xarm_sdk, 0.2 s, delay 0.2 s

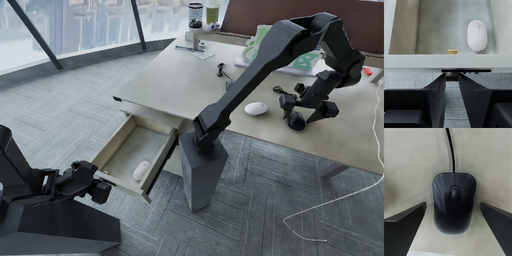R -31 -711 16, 0 3 -100, -57 -82 -2, 85. L 57 94 -132, 36 -33 -87, -67 -74 0, 16. Camera -266 -167 471, 58 -23 -78, -36 -93 0
right.set_servo_cartesian([-30.9, -711.3, 15.9, -178.7, 1.1, -34.6])
right.set_gripper_position(845)
left.set_servo_cartesian([56.6, 93.7, -131.6, 180.0, -29.1, -42.1])
left.set_gripper_position(156)

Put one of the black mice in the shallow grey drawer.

right.set_servo_cartesian([-31.3, -710.9, 15.3, -178.6, 1.1, -35.1])
right.set_gripper_position(432)
left.set_gripper_position(0)
